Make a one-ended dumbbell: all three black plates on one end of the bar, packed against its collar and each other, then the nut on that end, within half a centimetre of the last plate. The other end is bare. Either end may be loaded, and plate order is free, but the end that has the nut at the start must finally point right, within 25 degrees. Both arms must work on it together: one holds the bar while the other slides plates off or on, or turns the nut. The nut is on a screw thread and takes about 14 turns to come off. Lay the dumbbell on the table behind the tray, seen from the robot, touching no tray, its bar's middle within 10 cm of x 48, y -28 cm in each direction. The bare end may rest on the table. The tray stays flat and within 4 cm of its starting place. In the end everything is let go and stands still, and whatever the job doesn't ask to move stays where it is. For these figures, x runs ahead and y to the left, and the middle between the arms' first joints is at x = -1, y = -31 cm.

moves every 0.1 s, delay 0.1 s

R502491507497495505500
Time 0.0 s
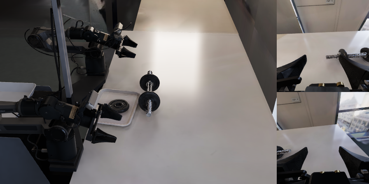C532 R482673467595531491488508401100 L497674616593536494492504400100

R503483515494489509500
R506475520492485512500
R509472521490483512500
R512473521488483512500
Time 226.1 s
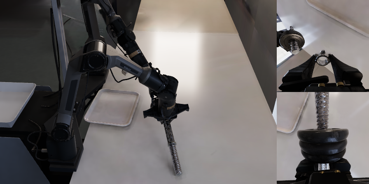C532 R524694504503590544599490512022 L516686554551573453493557582046

R500491505 L505498500
R500491505 L503499500
R500491506
R500491505
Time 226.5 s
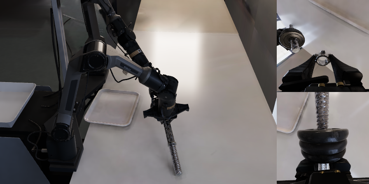C532 R524694504503590544599490512022 L517685554552572455493557582046

R500491505
R500491505 L510503506501493502490
R500491505 L521505512502485503490
R500491506 L526507518503479505490
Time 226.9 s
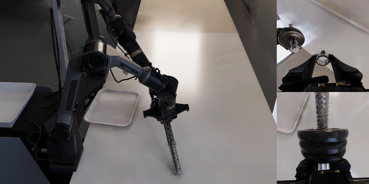C532 R524694504503590544599490512022 L519685554554573457489557582046

R500491505 L526509521503477506490
R500491505 L521511523503478508490
R500491506 L518513523503478509490
R500491505 L513514523503479510490
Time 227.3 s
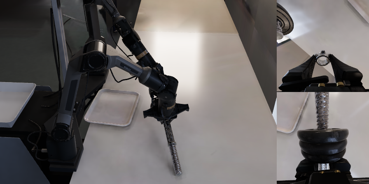C532 R524694504503590544599490512022 L527688561557578475464552578046

R500491505 L510515522503479511490
R501491505 L505516521503480512490
R500491505 L502517520503480513490
R500491505 L497518518503481514490
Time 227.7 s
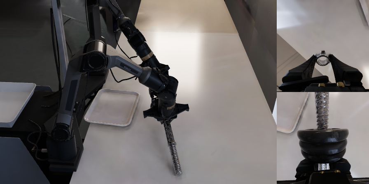C532 R524694504503590544599490512022 L530693567551586490441543568046

R501491505 L494518516503482515490
R500491506 L490518513502483516490
R500491505 L487518510501483517490
R500491505 L484517507501484518490
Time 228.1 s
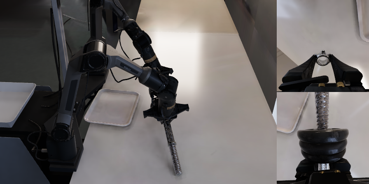C532 R524694504503590544599490512022 L527698570536593501422530555046

R500491505 L481516505500485519490
R500491505 L479514501499487520490
R501491505 L477513498499488520490
R500491505 L475512495498489521490
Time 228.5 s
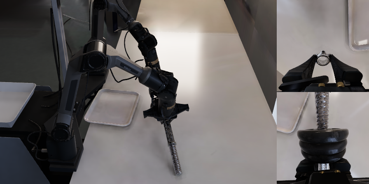C532 R524694504503590544599490512022 L521702569516599504410513542046

R500491505 L474510492497489521490
R500491505 L482507496498493515490
R500491506 L490511499499496508490
R500491506 L496515503500498504490
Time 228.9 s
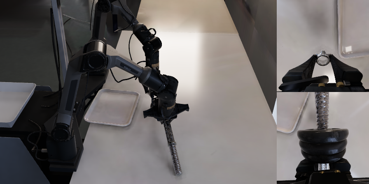C532 R524694504503590544599490512022 L515705566499600501406498533046

R500491505 L499517504
R500491505 L499514505
R500491505 L500513505
R500491505 L499513505
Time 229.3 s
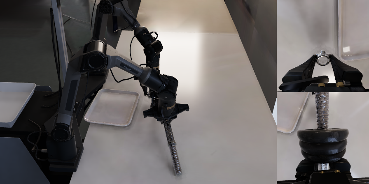C532 R524694504503590544599490512022 L514708566497600502406497533046

R500491505 L499514505
R500491505 L498512505
R500491505 L498512505
R500491505 L498512505
